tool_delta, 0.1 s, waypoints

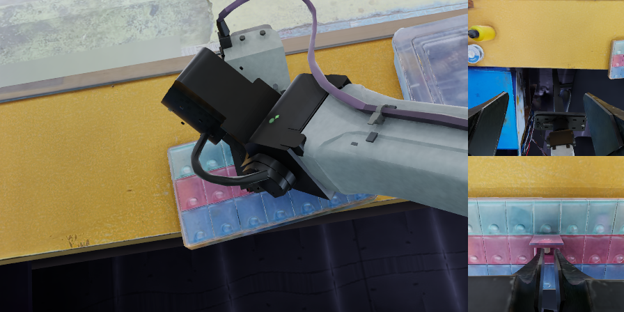R -30 665 268, -11 86 50, 97 -1 22, 11. L -343 396 234, -9 87 48, 99 3 14, 87. Camera 712, -10 92 38, 99 10 0

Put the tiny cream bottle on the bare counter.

R500497503500499500499 L500500500
